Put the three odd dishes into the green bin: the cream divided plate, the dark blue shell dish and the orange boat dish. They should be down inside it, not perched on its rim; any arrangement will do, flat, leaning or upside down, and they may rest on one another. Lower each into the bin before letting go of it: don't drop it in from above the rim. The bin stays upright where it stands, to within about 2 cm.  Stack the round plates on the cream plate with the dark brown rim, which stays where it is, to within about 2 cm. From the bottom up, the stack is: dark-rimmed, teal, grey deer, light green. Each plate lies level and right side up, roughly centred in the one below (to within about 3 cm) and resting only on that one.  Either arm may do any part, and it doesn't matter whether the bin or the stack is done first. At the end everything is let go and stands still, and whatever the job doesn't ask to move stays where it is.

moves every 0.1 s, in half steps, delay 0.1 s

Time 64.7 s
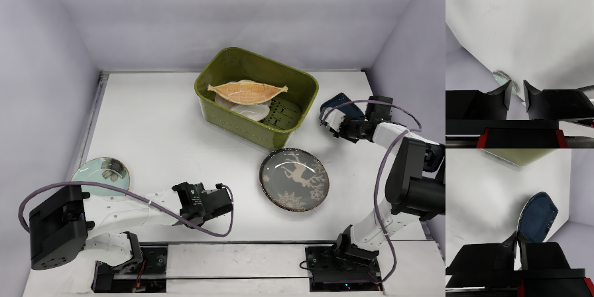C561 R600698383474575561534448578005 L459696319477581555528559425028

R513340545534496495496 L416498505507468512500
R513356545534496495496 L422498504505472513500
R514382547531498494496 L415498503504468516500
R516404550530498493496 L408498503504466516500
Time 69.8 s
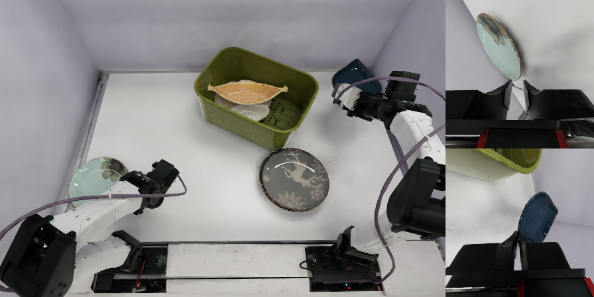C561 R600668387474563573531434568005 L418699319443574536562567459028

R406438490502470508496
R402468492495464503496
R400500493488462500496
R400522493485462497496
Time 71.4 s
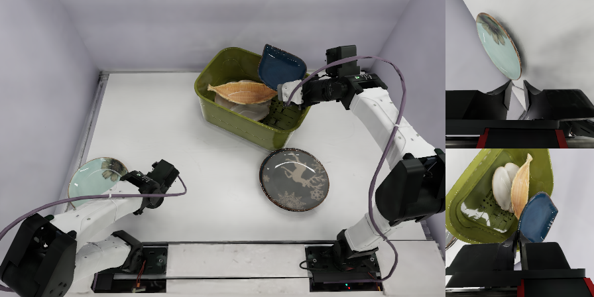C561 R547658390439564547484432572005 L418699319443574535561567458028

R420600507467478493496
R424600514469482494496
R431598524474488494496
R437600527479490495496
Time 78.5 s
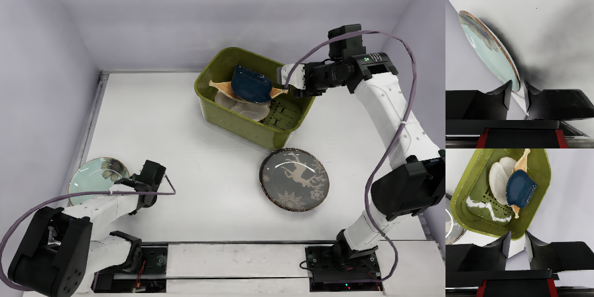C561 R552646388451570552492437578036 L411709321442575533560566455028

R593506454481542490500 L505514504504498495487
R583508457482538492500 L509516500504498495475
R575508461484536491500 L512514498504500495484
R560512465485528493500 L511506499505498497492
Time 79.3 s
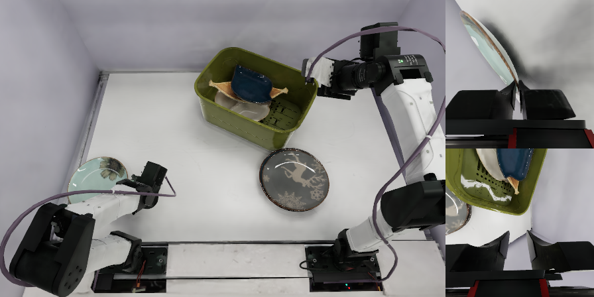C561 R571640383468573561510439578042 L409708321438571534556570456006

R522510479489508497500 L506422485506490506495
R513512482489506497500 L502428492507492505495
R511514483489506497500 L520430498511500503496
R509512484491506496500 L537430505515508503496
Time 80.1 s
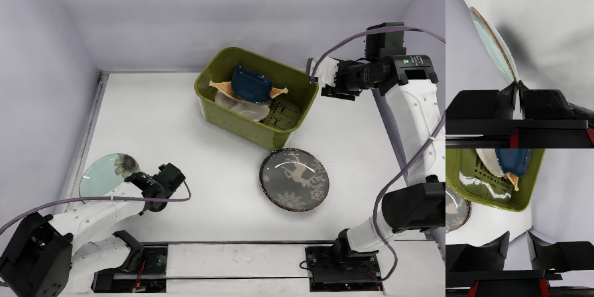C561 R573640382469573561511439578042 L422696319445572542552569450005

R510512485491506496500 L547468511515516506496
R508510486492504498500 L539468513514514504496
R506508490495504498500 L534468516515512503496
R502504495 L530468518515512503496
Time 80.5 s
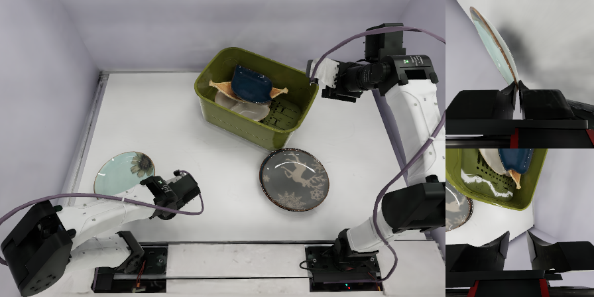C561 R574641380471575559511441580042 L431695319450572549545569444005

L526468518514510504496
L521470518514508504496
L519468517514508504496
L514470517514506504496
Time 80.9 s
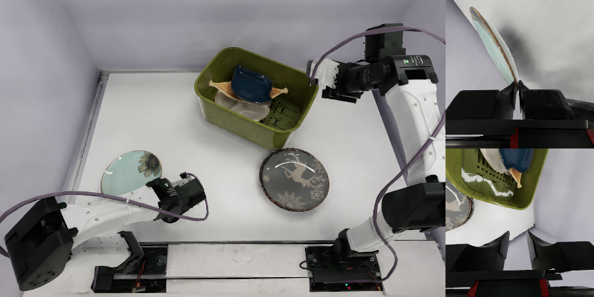C561 R574641380471575559512441580042 L435695319454572552542569442005

L515472519513506502496
L516474521514508501496
L514474522514506501496
L513474520514506501496
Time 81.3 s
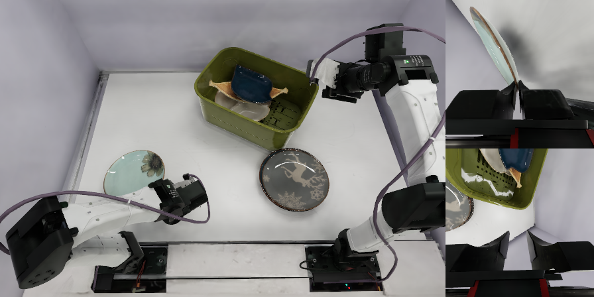C561 R574641380472575559513441580042 L436695319455572554540569440005

L510474522514504501496
L509472520514502501496
L507472521514502501496
L507472521514502501496
L507472521513502502496
L507472521514502501496
L507472521514502501496
L512474514513500502496
L516476505513498502496
L546472505513508502496
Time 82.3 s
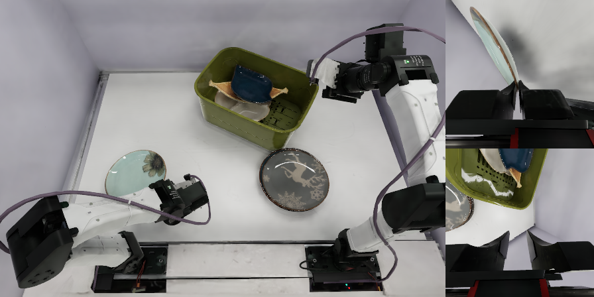C561 R574641380472575559513441580042 L437695319456572554540570440005

L569468505513518502496
L584464511514528501496
L588462515515532499496
L584462516515534499496
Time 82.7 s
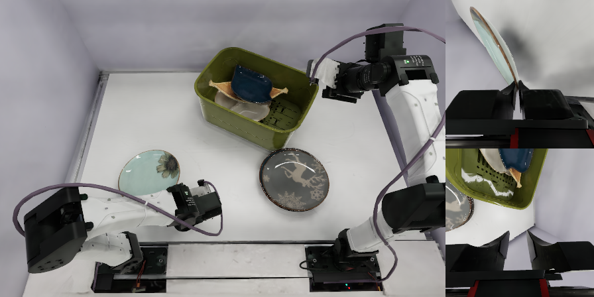C561 R574641380472575559513441580042 L448694318462571559532570436005

L586460519517536498496
L593458520520538498496
L597456520520540498496
L602454519521540497496
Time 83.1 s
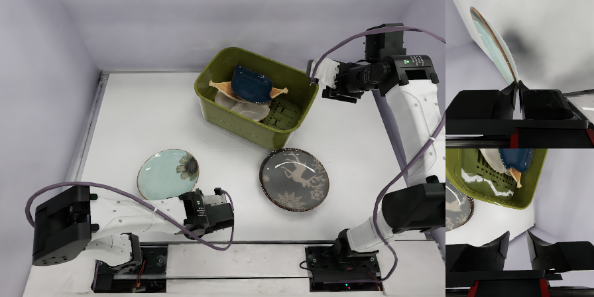C561 R574641380472575559513441580042 L460693317474572565522570432005

L603450521520540496496
L605448520522538495496
L606446519523538492496
L608446518523538492496
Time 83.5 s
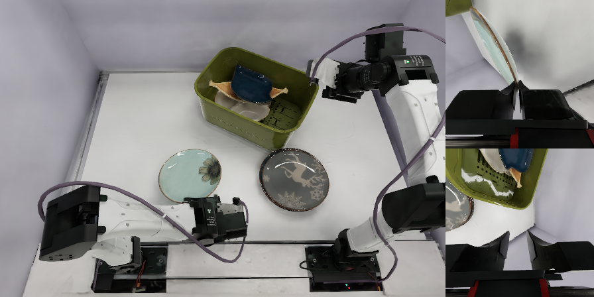C561 R574641380472575559513441580042 L473691316488572568509569429005

L610444517525536491496
L613442515526536488496
L617442514525536487496
L619440513523536483496
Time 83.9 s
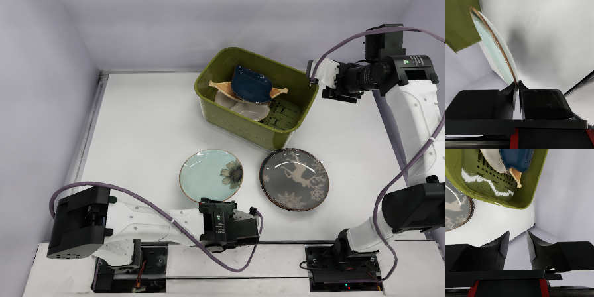C561 R574641380472575559513442580042 L486689315502571570495570429005

L622440511522536481496
L627438510520538478496
L631440506519540476496
L633438505516542475496
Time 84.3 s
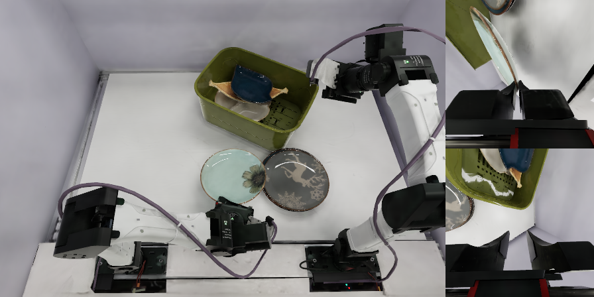C561 R574641380472575559513442580042 L499687315516569571483573434005

L638436502513544474496
L643434504511548471496
L646432504510550469496
L648428508510554467496
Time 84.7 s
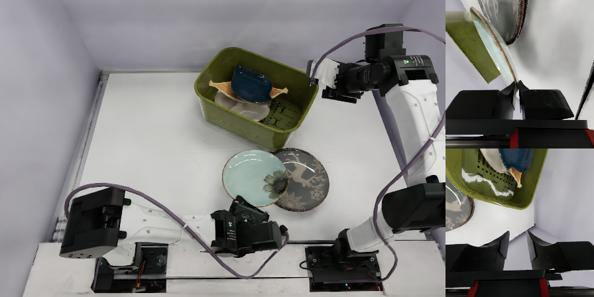C561 R574641380472575559513442580042 L512686314531567567469574440005

L649426510510554465496
L623424512509540466496
L621422518509538466496
L623418521509540466496
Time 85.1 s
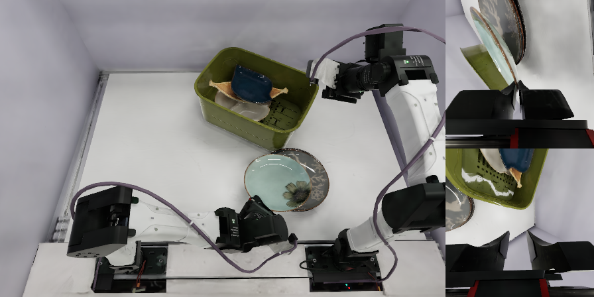C561 R574641380472575559513442580042 L523687314545568557456573448005

L627420536508540468496
L626422547508538473496
L622420561508530473496
L621420571509522470496
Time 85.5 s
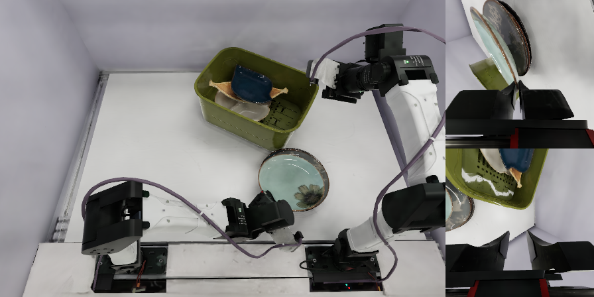C561 R574641380472575559513442580042 L532688319551571548446571455005

L602436565510514467496
L585452556510506465496
L568466536509504466496
L560472522508502464496
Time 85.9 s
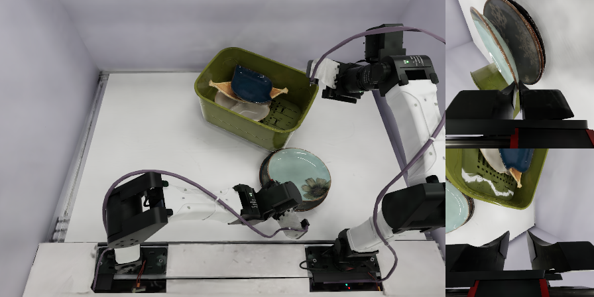C561 R574641380472575559513442580042 L539692327551573546442569457005

L552468512507502467496
L542470506504502470496
L536478503503504476496
L530490500500504479496
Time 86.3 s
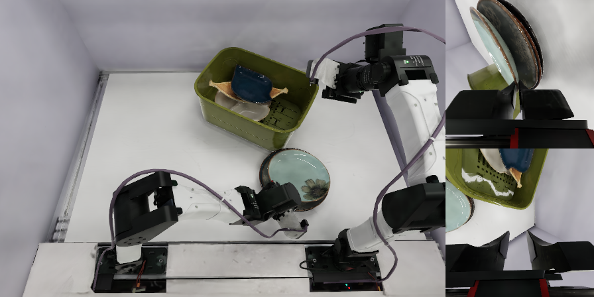C561 R574641380472575559513442580042 L540696328552572546442569457005

L526500497499504485508
L521512493496504489500
L515522490494504494514
L509528488492504498505
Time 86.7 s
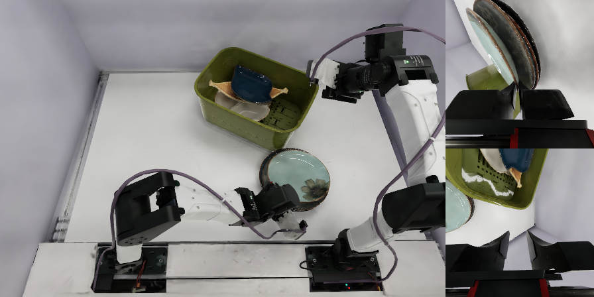C561 R574641380472575559513442580042 L539698327552572546442569457007

L510514490488504500510
L512498493485502501500
L515488494483502502512
L515484494484500504508
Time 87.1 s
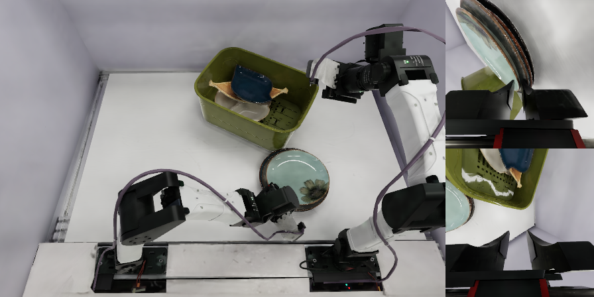C561 R574641380472575559513442580042 L539701327549575544440566456018

L502478487487500501505
L491474480492500498500
L480468472493500495500
L469458464494498497500
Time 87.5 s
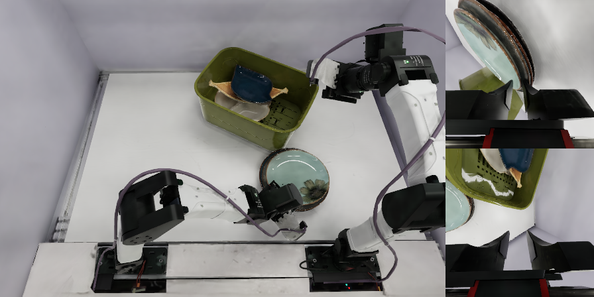C561 R574641380472575559513442580042 L538700327546578542437563454024

L459450459494500497500
L456448458495500498500
L461430462495498496500
L468408467496498493500
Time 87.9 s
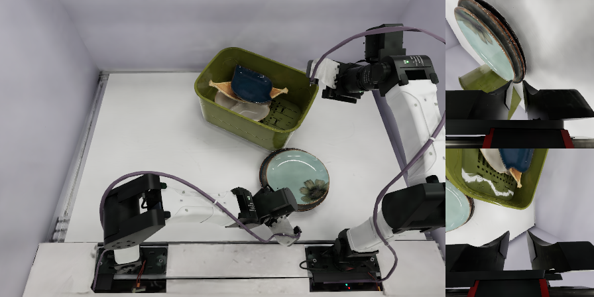C561 R574641380472575559513442580042 L532696322544580541435560453024

L481398474498498488500
L493394479499500485500
L506422485499502485500
L510450490499502487500
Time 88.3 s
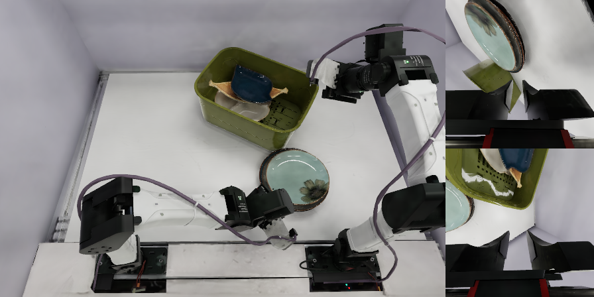C561 R574641380472575559513442580042 L527686318544580541435559453024

L511470492499502489500
L511474492499502489500
L514474492499502489500
L515472494499502489500
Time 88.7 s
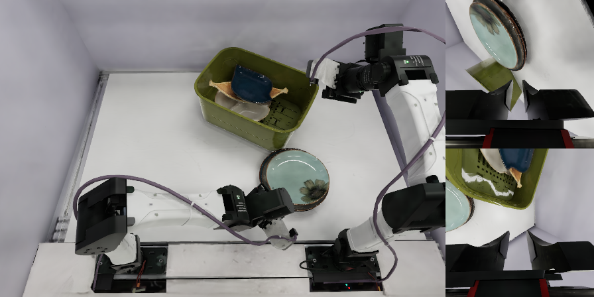C561 R574641380472575559513442580042 L526684318544580541435559453024

L515472494499502489500
L515472494498502488500
L518472495499500487500
L518472495499502487500
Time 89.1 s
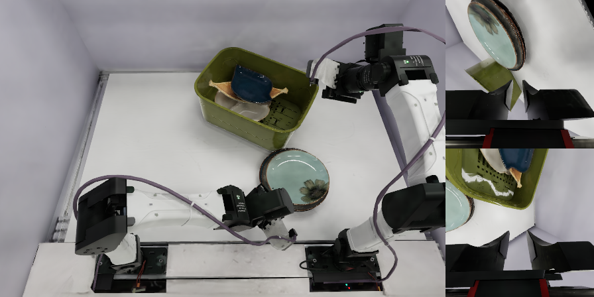C561 R574641380472575559513442580042 L526684317543581541434559453024

L518470495499502487500
L518472495499502487500
L518472495499502487500
L518472495498502488500
L518472495498502488500
L519472494499502487500
L519470494499502487500
L519470494499502487500
L519470494499502487500
L518472495499502487500
L518472495499502487500
L518472495499500487500
L519472497498500488500
L519472497498500488500
L517472498498500488500
L517472498498500488500
L517472498498500488500
L517472498498500488500
L517472498498500488500
L517474498498500488500
L512478498499500489500
L510484497498502492500
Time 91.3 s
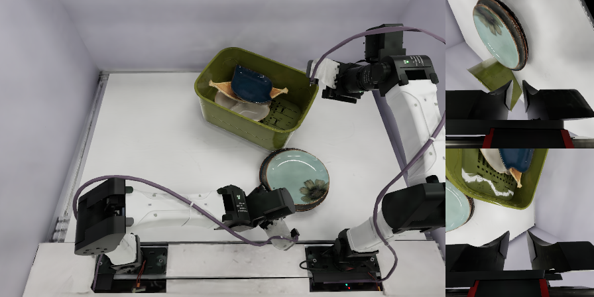C561 R574641380472575559513442580042 L527682317545580541436560453024

L507490496499502494500
L507492496499502494500
L508492498499502494500
L508492498499502494500
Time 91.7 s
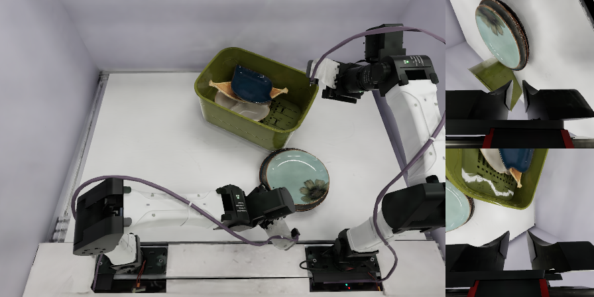C561 R574641380472575559513442580042 L527682317546579541436561453024

L508494498
L508494498
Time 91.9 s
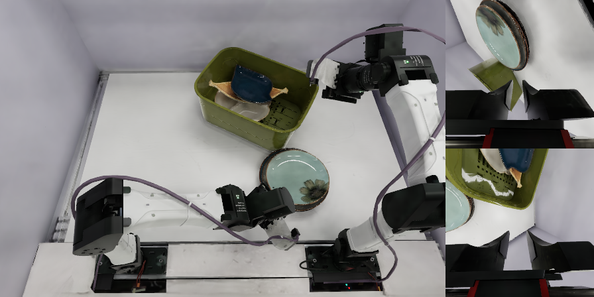C561 R574641380472575559513442580042 L527682317546579540436561453024

done
